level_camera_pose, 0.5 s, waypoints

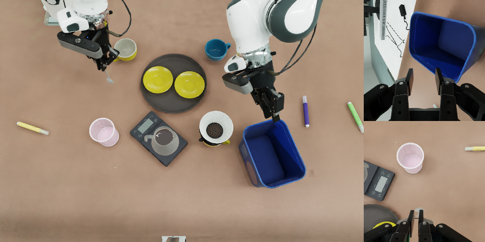R -263 779 453, -11 96 -25, -93 -1 37, 11. L 272 774 278, 36 67 -65, -32 75 58, 38. Camera 1038, 0 95 32, 100 0 0
R434695363489596475407499537011 L568694319536567435468575558038

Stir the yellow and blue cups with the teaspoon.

R439694403487595472409500542000
